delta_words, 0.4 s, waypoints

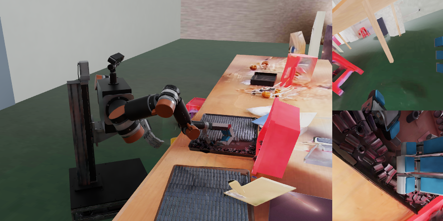R 303 840 1690, -1 96 -29, -99 2 10, 4, tips -98 -70 133, -89 -95 125, -53 -93 101, -29 -109 97. L -102 1155 2517, 76 38 53, 55 7 -83, 144, tips -104 36 147, -157 204 127, -126 221 126, -95 234 127. Base. Head -33 30. Camera 854, 0 34 94, 100 0 0

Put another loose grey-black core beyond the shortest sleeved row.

R right 1 up 14 away 6 tipaway 2 ccw 1 close 1t499500500i500500500m499499501r500499501 L right 0 close 1t500500500i500501500m500500500 B500500500
